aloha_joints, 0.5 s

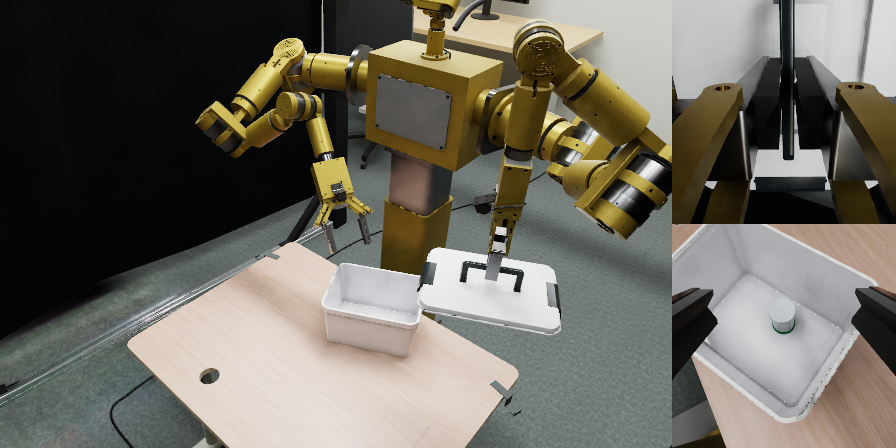R joints -29 81 36 -111 46 90 32, 341 61 229, 29 63 -72, 88 -47 -5, 78. L joints -38 47 -5 -80 -115 125 3, 407 445 414, 0 -1 -100, -90 -44 0, 7. Camera 1126 716 1000, -61 -55 -56, -67 74 0
[-0.669, 0.822, -0.079, -1.395, -2.008, 2.173, 0.048, 0.08, -0.502, 1.414, 0.632, -1.932, 0.797, 1.573, 0.561, 0.85]

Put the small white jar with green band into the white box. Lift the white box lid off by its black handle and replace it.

[-0.669, 0.822, -0.079, -1.395, -2.008, 2.173, 0.048, 0.00, -0.470, 1.126, 0.704, -2.050, 1.106, 1.386, 0.350, 1.00]
